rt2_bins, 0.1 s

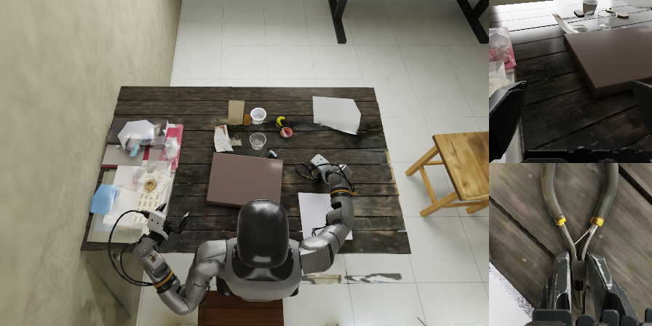R 353 -233 13, 25 29 -92, 69 -72 -4, 14. L 163 281 152, 89 -36 -28, -36 -93 4, 82. Camera -144 48 1091, 46 1 -89, 3 -100 1

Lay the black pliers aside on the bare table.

0 129 129 128 128 128 128 154 128 128 128 128 128 128 0
